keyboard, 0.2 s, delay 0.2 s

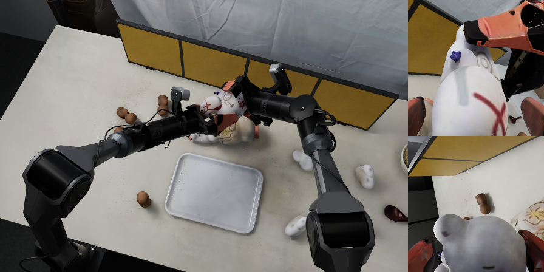R 81 770 478, -63 57 53, 52 81 -27, 84. L 50 782 438, 91 16 38, 38 -68 -63, 91. Camera 985, 0 90 43, 100 0 0

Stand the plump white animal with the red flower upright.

R> x6 L> x7
